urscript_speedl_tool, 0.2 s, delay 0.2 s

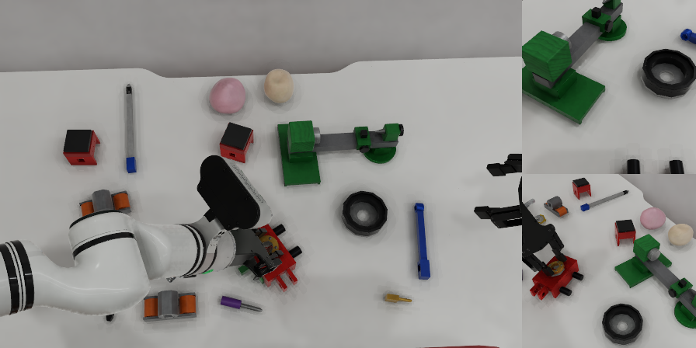R 297 607 278, -61 74 28, 41 0 91, 60. L 7 738 251, 46 83 31, 57 -1 -82, 36. Camera 796, 0 90 45, 100 0 0

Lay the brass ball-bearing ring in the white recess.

speedl(in_tool([0.000, 0.000, 0.000, 0.00, 0.00, 0.00]), a=5) # right
rq_move(0) # right
speedl(in_tool([-0.003, -0.003, 0.000, 0.00, -0.03, 0.00]), a=5) # left
rq_move(125) # left
